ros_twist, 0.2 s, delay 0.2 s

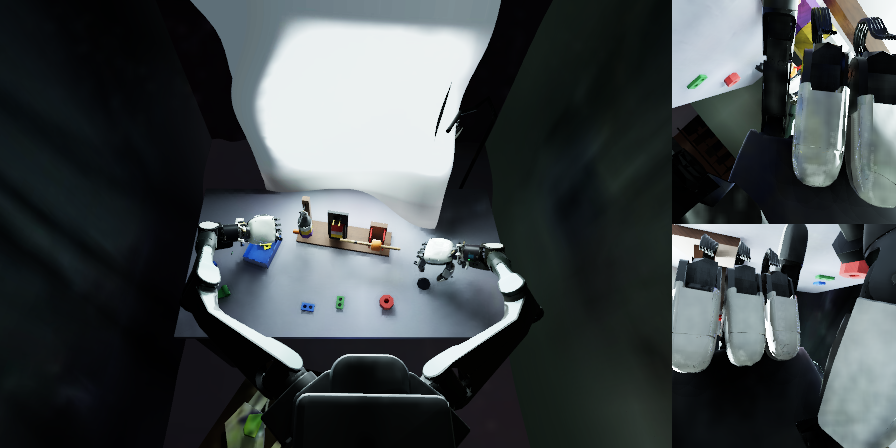R 414 -254 33, -59 33 -74, -48 -88 0, 47, tips 42 112 74, 45 39 81, 22 79 11, 36 77 -2, 48 77 -19. L 511 343 92, 26 6 -96, 23 -97 0, 48, tips 18 -110 82, 19 -36 84, 16 -73 18, 32 -72 8, 49 -71 -4. Camera -127 50 1248, 51 3 -86, 6 -100 0

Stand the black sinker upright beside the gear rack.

right_twist: {linear: {x: -0.003, y: 0.002, z: -0.004}, angular: {x: 0.02, y: 0.02, z: 0.00}}
right_gripper: {position: 0.044}
right_thumb: {thumb_x: 0.000, thumb_y: 0.000, thumb_z: 0.000}
right_index: {index_x: 0.000, index_y: 0.000, index_z: 0.000}
right_middle: {middle_x: 0.000, middle_y: 0.000, middle_z: 0.000}
right_ring: {ring_x: 0.000, ring_y: 0.000, ring_z: 0.000}
right_little: {little_x: 0.000, little_y: 0.000, little_z: 0.000}
left_twist: {linear: {x: 0.000, y: 0.000, z: 0.000}, angular: {x: 0.00, y: 0.00, z: 0.00}}
left_gripper: {position: 0.054}
left_thumb: {thumb_x: 0.000, thumb_y: 0.000, thumb_z: 0.000}
left_index: {index_x: 0.000, index_y: 0.000, index_z: 0.000}
left_middle: {middle_x: 0.000, middle_y: 0.000, middle_z: 0.000}
left_ring: {ring_x: 0.000, ring_y: 0.000, ring_z: 0.000}
left_little: {little_x: 0.000, little_y: 0.000, little_z: 0.000}
